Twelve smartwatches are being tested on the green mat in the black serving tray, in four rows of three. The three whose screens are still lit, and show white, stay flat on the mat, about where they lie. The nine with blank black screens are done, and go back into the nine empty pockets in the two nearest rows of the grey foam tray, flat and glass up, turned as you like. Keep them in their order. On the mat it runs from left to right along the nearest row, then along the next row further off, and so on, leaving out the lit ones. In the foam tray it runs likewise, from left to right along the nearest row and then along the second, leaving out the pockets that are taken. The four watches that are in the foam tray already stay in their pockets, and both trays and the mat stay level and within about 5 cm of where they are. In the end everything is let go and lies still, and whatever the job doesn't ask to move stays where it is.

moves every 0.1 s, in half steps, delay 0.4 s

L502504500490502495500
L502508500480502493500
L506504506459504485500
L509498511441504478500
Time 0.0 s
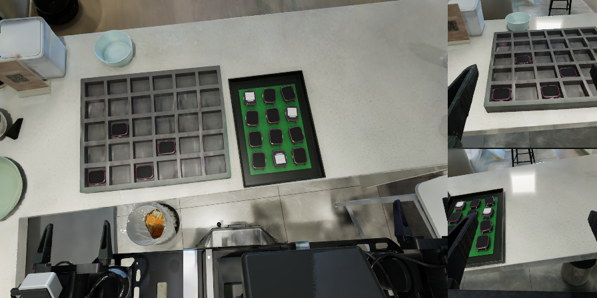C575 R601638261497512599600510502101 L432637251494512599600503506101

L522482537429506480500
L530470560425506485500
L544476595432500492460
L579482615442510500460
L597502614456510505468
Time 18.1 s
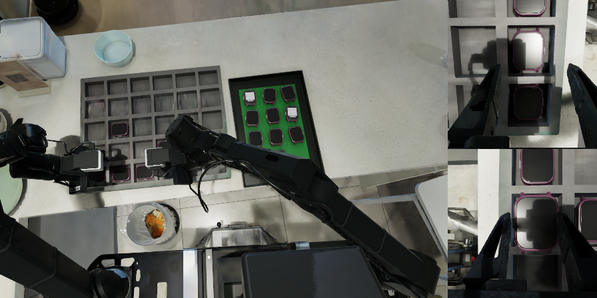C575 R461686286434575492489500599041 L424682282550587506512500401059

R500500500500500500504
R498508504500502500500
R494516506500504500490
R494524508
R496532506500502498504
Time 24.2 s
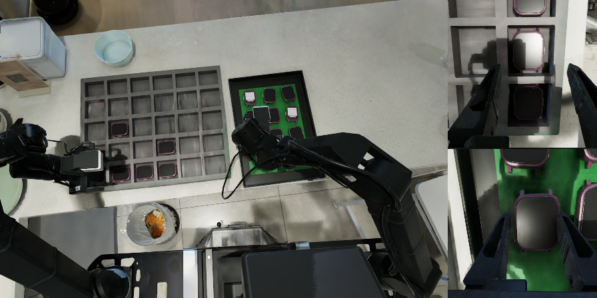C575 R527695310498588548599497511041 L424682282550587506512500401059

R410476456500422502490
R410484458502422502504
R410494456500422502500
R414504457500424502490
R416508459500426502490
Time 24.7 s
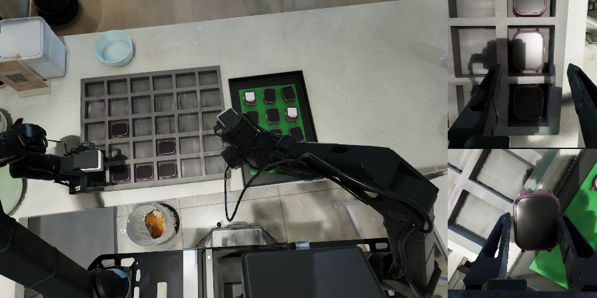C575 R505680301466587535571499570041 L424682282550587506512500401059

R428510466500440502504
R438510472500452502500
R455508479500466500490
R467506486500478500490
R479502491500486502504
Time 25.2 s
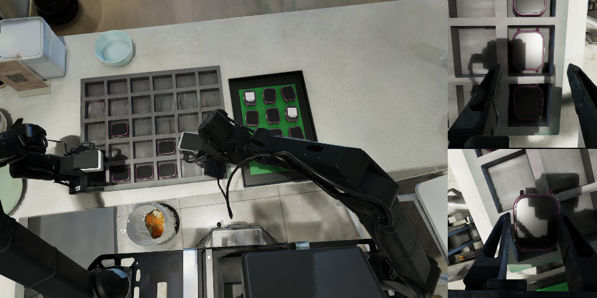C575 R486682291451587506512500599041 L424682282550587506512500401059

R484498493500492502500
R492496494500496502490
R494494494
R496494494500498500504
R496494494
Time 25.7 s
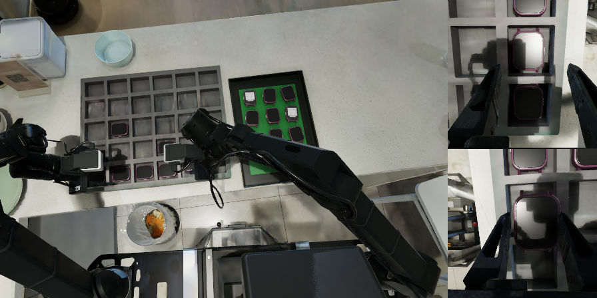C575 R479685289451587497493500600041 L424682282550587506512500401059

R494492496502498502490
R496494496
R498498498500500500504
R500496500
R498496500500500500490
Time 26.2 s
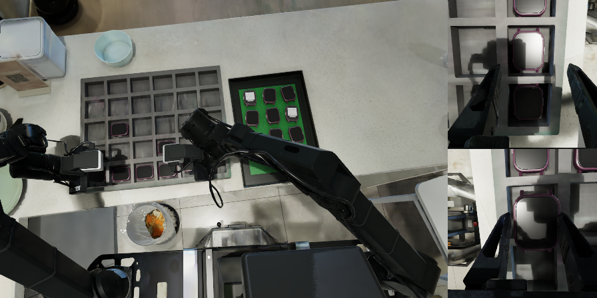C575 R479685288451587496492500600041 L424682282550587506512500401059

hold
R500500500500500500504
hold
R502502500500500500490
R500512502
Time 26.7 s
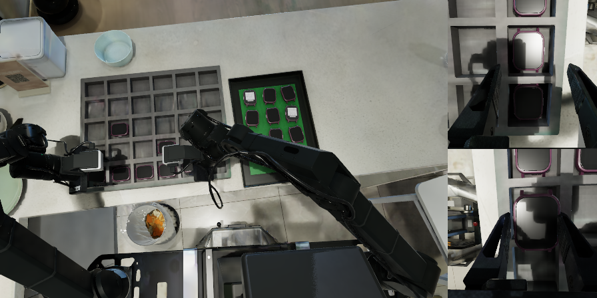C575 R478684288451587496492500600041 L424682282550587506512500401059

R498524506500498500504
R498532506
R500542502498500500490
R502532502
R504522502500500500504
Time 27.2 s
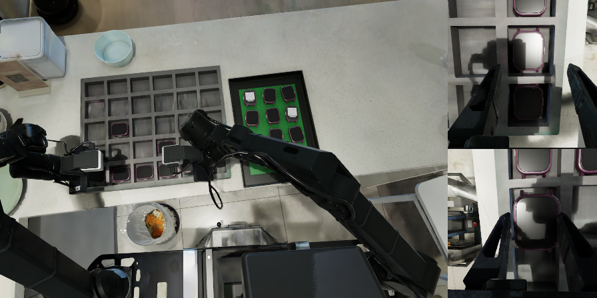C575 R478685288451587496491500600041 L424682282550587506512500401059

R504514504500500500514
R504510506500500500505
R504506506
R504506504
R502506504
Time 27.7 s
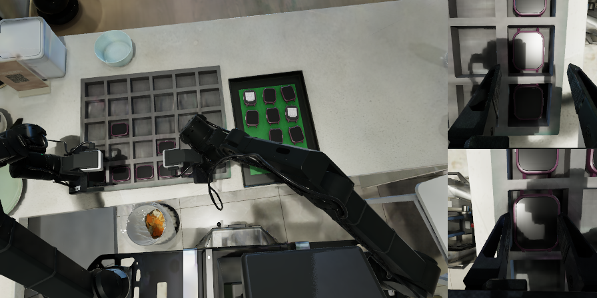C575 R477691288451587495490500600044 L424682282550587506512500401059

R502506504
R504506502
R502504502
hold
hold
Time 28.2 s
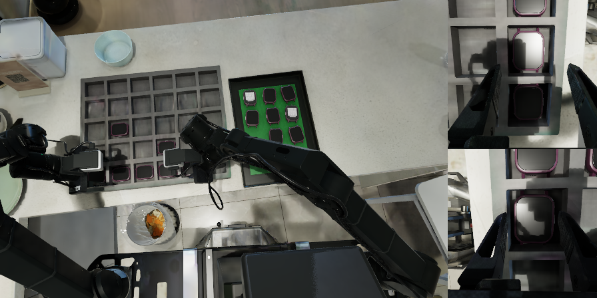C575 R478691288450587495490500600046 L424682282550587506512500401059

hold
R506486502500502500500
R512472503500504498500
R545450517500528500500
R572432532502550502500
R594438540502562502507
R598456538502568500507
R600478530500568498500
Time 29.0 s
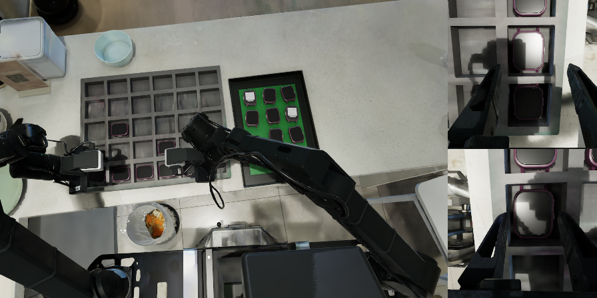C575 R481689289451587498498501600046 L424682282550587506512500401059

R599488526500566500500
R596492530502566500500
R596492532502568500500
R594500532502568500500
R594506534502568500500
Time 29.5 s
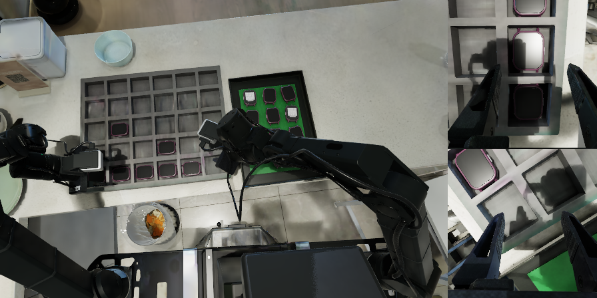C575 R504680299459587527556500583052 L424682282550587506512500401059

R590516532500566500500
R588522531500564500500
R575528527502552500500
R561534522502540498500
R539534510500526498500
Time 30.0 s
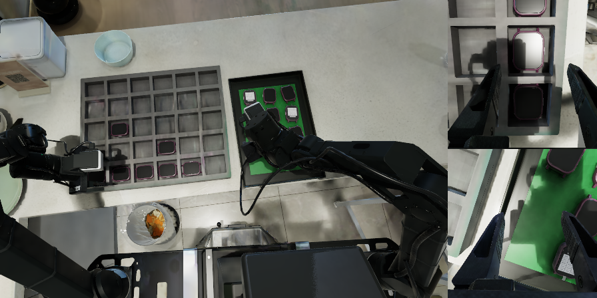C575 R528682308484587546594500534052 L424682282550587506512500401059

R526528506500516500500
R512514505500508500500
R506506502
hold
R500496502
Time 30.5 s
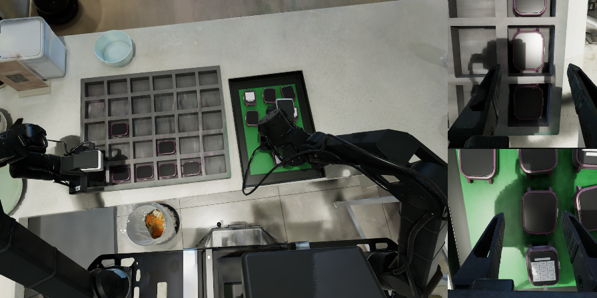C575 R542690312500587550600500501052 L424682282550587506512500401059

R500496502
R500496502
R500496502
R498496502
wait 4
R500510502
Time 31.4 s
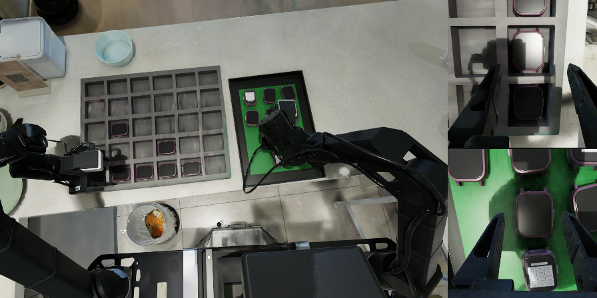C575 R542691313501587550600499500052 L424682282550587506512500401059

R500520504
R500530502
R502534500
R504528498
R504520498
R502512498500500500482
R500510498500500500482
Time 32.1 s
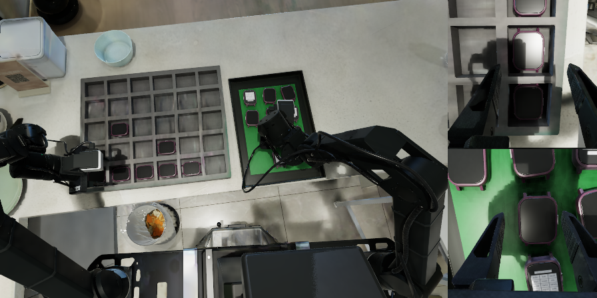C575 R541695314500586550600500499052 L424682282550587506512500401059

R502508498498500500489
R502506498498498500493
R502506498498500500493
R502506498498500500493
R502506498
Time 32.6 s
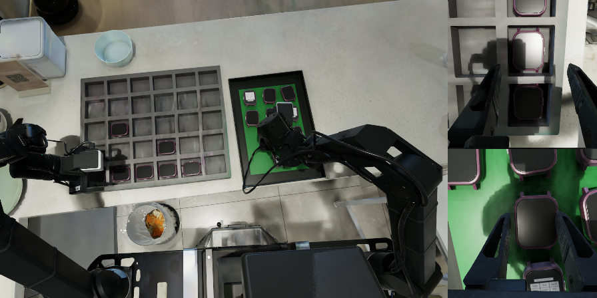C575 R542697314501586550600500499041 L424682282550587506512500401059

R502506498
R502506498
R502504498
R500504498
R502504498
R500504500
R500504500
R502504498
R500488498
R498470496500498500490
R473436486500478500490
R447408479502458502504
R425412475506442506500
R418432469506432506490
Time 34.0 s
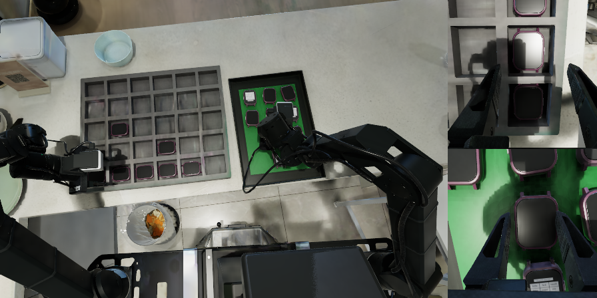C575 R542696313501587549600499500040 L424682282550587506512500401059

R422458465504432502490
R424468465504432502504
R424472465502432504500
R426478465502432504490
R426484467504430504490
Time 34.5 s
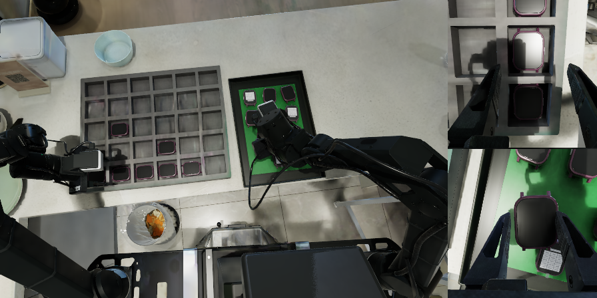C575 R528683306478588542587499549040 L424682282550587506512500401059

R426494463502430502504
R428500464500434502500
R428500466502436502490
R440502472502448502490
R447504477502458502504
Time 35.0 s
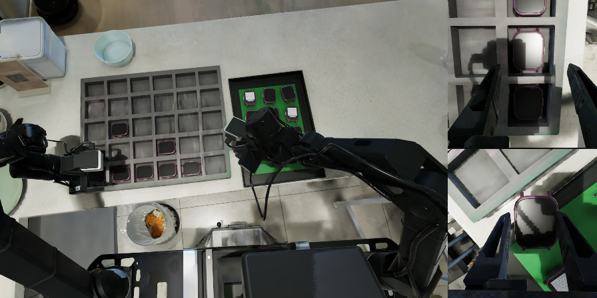C575 R511681297456587520540500591040 L424682282550587506512500401059

R461502484502470502500
R469500488502478502490
R479496491502488502490
R484492493502494502504
R490488493
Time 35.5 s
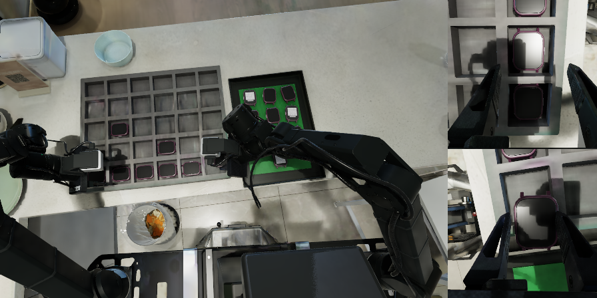C575 R499685291451587498497501600040 L424682282550587506512500401059

R492488496502498502490
R492488496
R492488496502498502504
R492488496
R494490498502498502490
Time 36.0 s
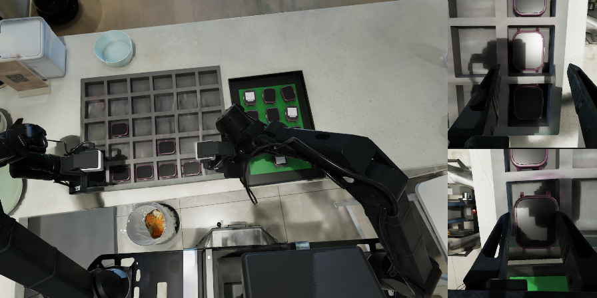C575 R497686290451587496493501600040 L424682282550587506512500401059

R496492500
R498494500502500500504
R498496500
R498498500500500500490
hold
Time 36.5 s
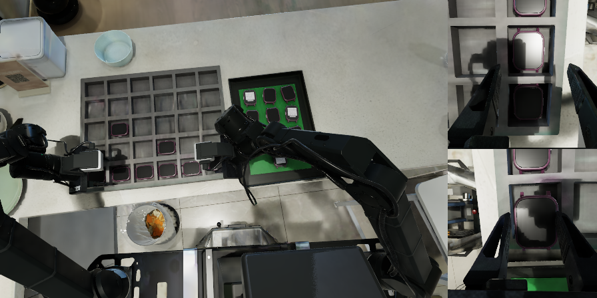C575 R496685290451587496492500600040 L424682282550587506512500401059

R502500502500500500504
hold
R502502500500500500490
R498512502
R494524502500500500504
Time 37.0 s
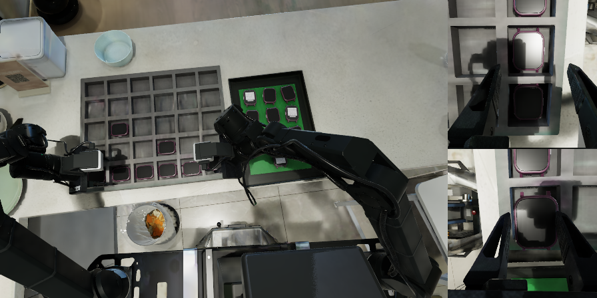C575 R496685290451587496492500600040 L424682282550587506512500401059

R494532502
R498538500498500498490
R500530500
R500522500500500500504
R500514500500500500514
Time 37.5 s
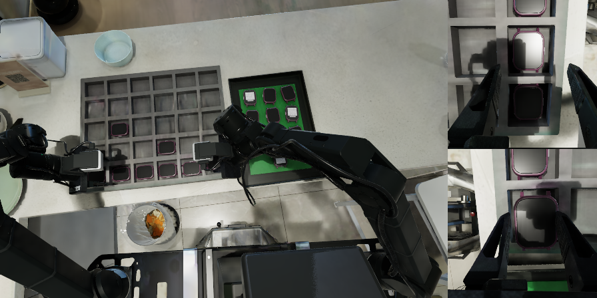C575 R495687290450587496492500600040 L424682282550587506512500401059

R502510500500500500505
R502506500
R502506500
R502506500
R500504498
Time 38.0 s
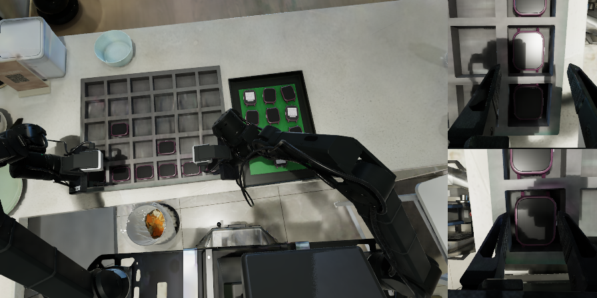C575 R495691290450587496492500600048 L424682282550587506512500401059

R500504498
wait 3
R506486502500502500500
R512470505500504500500
R549448519500528500500
R582432537502550500500
R607440549504564500510
R611458547502570502510
R616480541500572500507
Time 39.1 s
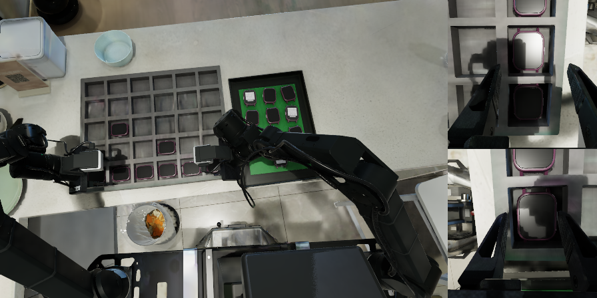C575 R498688290451587498499501600046 L424682282550587506512500401059

R616490541500572498500
R614498541502572500500
R612500543502572500500
R610514539502570500500
R606522541502568500500
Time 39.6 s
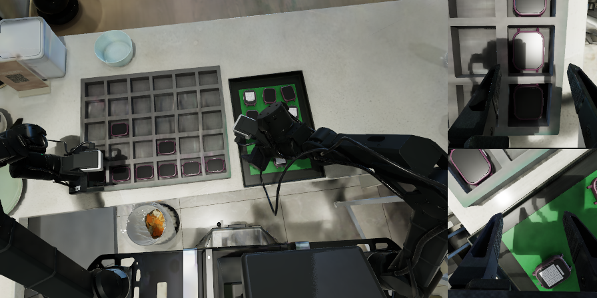C575 R525680302460587528558500581055 L424682282550587506512500401059

R588530531500554498500
R571534526500542498500
R545536517500526500500
R531532510500516500500
R516516505500508500500
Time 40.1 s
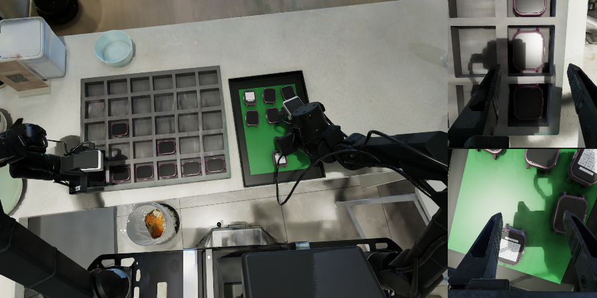C575 R550684312483587547594500534055 L424682282550587506512500401059

R510506503
R504500504
R504500502
hold
R502498502
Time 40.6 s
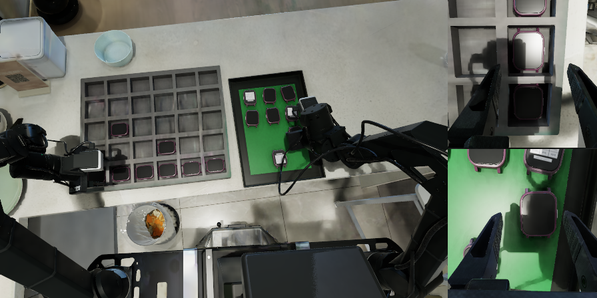C575 R557690314490587548598500521055 L424682282550587506512500401059

R502498502
R502496502
R502498502
R502498502
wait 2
R502512502
R504524504
R504536502
R502540498
R500530498
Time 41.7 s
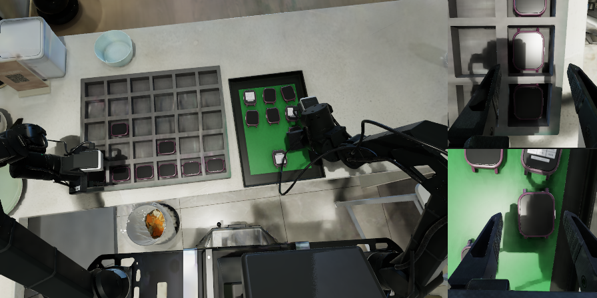C575 R557690315489586549598500521055 L424682282550587506512500401059

R500522498
R500512500500500500478
R500508498500500500478
R498504498500500500487
R500504496498500500493
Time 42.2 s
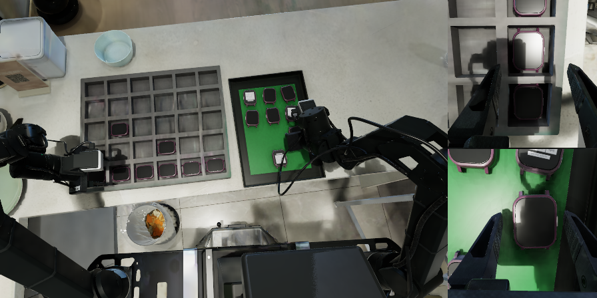C575 R558697316490586549598500520055 L424682282550587506512500401059

R500504498498500500493
R498504498498500500493
R500504498
R500504496
R500504496
R500504498
hold
R500504498
R500504498
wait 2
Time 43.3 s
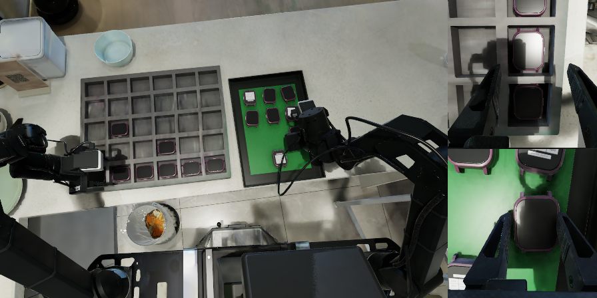C575 R558698316490586549598500520041 L424682282550587506512500401059

R498484498
R494466496500498500490
R463430490502480500490
R427400489506464502504
R380398491509444509500
R363416486507432508490
R359444477504426504490
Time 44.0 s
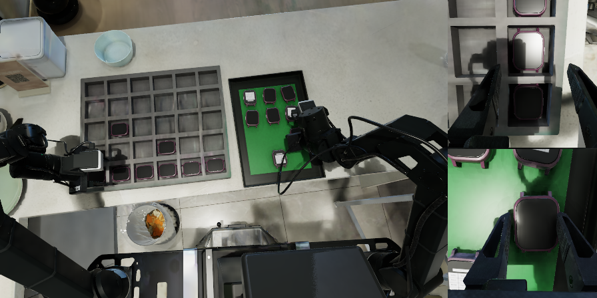C575 R558696312492589544597498524041 L424682282550587506512500401059

R361458477506424504504
R361472475504424506500
R361480473504426506490
R365486478504428506490
R367490478504430506504
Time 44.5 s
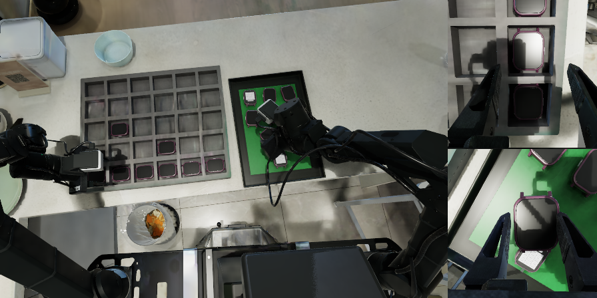C575 R527681307465588532567499575041 L424682282550587506512500401059

R389492485504442506500
R405494488504454506490
R432494496504470506490
R450492497504480506504
R470488500504488504500
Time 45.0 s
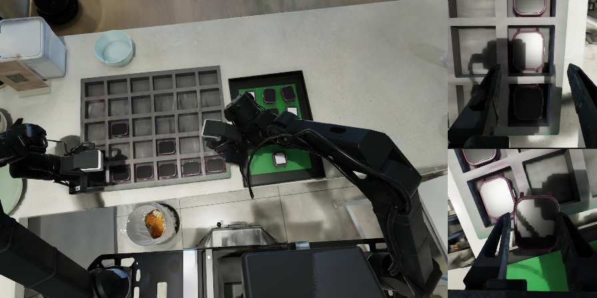C575 R497683299453588503510502600041 L424682282550587506512500401059

R480482503506494506490
R486480503506498506490
R490478505504498506504
R492478504504498504500
R492478506504498504490
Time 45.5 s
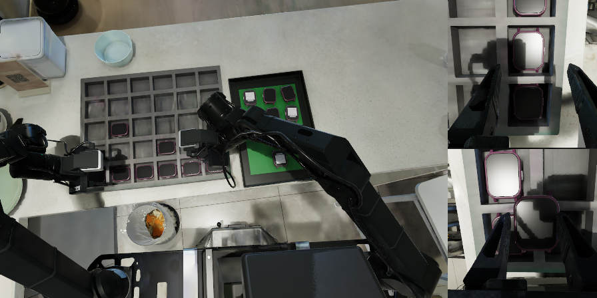C575 R488686297453588495493502600041 L424682282550587506512500401059

R492480506504500504490
R494484504504500504504
R496490502
R498492502502500502490
hold
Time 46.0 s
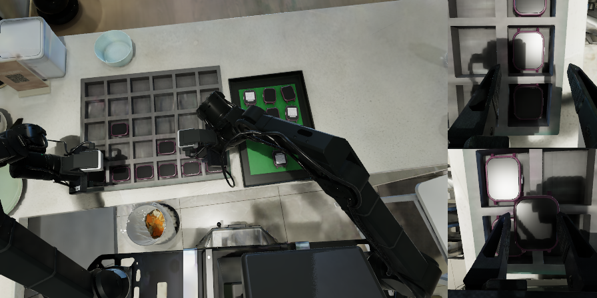C575 R487685297452588495493502600041 L424682282550587506512500401059

R500498500500500500504
hold
R496510500500498500490
R492522500
R490530499500498500504
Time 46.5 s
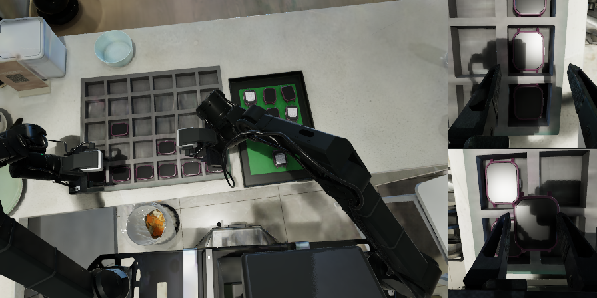C575 R487683298451587496493500600041 L424682282550587506512500401059

R494538498
R498530498498500500490
R500522498
R500514498500500500514
R500512500500500500514
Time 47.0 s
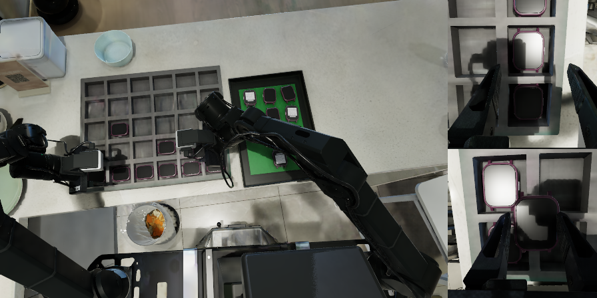C575 R485687298451587496492500600041 L424682282550587506512500401059

R502508498498500498509
R502506498
R502508498
R502508498
R502506500
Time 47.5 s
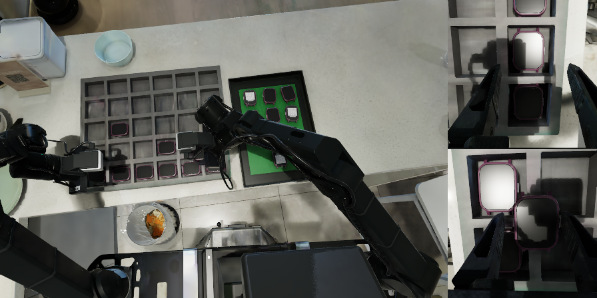C575 R485689298450587496492499600052 L424682282550587506512500401059

hold
hold
hold
hold
R508484500500502500500 L516496507500496500500
